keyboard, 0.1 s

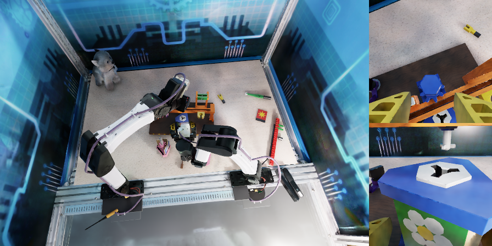R -31 917 475, -12 9 99, 99 -1 13, 76. L -31 747 516, 28 71 64, 91 1 -41, 37. Camera 982, -2 89 47, 100 2 0

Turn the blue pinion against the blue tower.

R> x40
